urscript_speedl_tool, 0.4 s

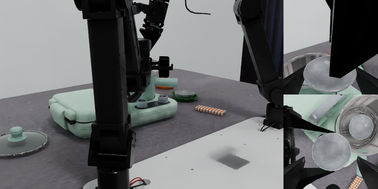R 19 125 944, -23 97 6, 11 -3 99, 87. L 10 168 942, 12 1 99, 99 0 -12, 77. Camera 361, 0 27 96, 100 0 0

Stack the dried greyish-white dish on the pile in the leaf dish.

speedl(in_tool([-0.001, 0.001, -0.001, 0.00, 0.00, 0.00]), a=5) # right
rq_move(0) # right
speedl(in_tool([0.000, 0.000, 0.000, 0.00, 0.00, 0.00]), a=5) # left
rq_move(66) # left
